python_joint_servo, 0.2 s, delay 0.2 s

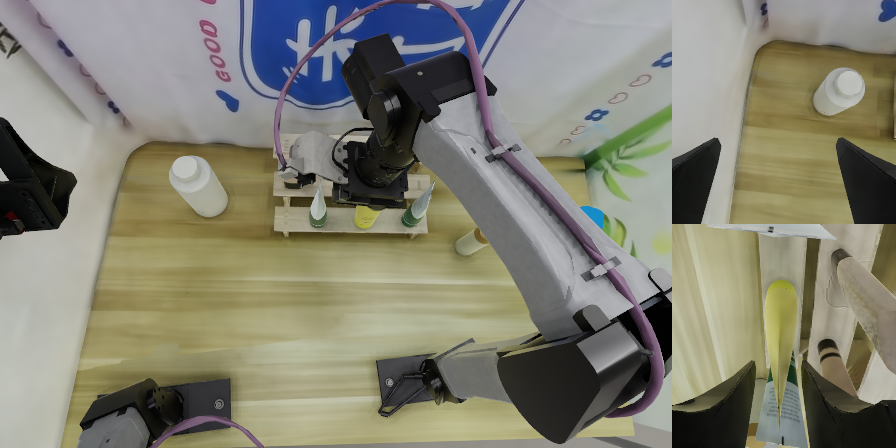R joints 18 95 86 -76 -11 -66, 286 -133 165, 3 21 -98, 100 -9 1, 34. L joints 15 58 76 -52 14 9, 275 271 315, 83 -1 -55, -1 -100 1, 87. Camera 85 -20 663, 31 -9 -95, -11 -99 6
right.servo_j([0.319, 1.657, 1.507, -1.328, -0.192, -1.146])
right.gripper.move(0.034)
left.servo_j([0.269, 1.021, 1.319, -0.904, 0.239, 0.149])
left.gripper.move(0.087)

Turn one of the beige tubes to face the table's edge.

right.servo_j([0.322, 1.659, 1.627, -1.413, -0.188, -1.160])
right.gripper.move(0.041)
